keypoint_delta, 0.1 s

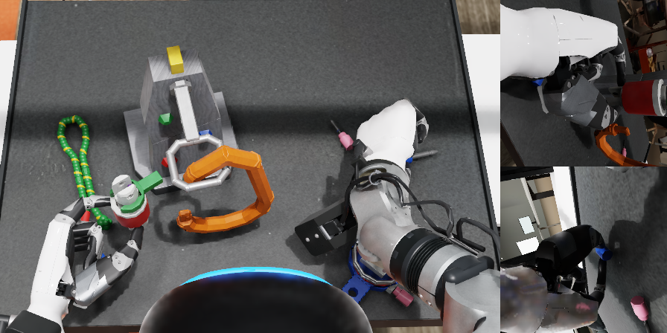R 229 849 406, 54 83 16, -27 -1 96, 14, tips 5 86 180, -5 117 177, -14 82 116, -32 84 115, -51 89 116. L -109 736 274, 82 -6 56, 56 -4 -83, 29, tips -3 -80 182, -12 -124 180, -21 -81 116, -38 -83 114, -56 -87 113. Camera 861, 3 91 42, 100 -3 0

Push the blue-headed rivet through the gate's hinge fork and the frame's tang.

R502496503496500513504500487t500499500i500500500m500500500 L500500500484501524516499477t500501500i500500500
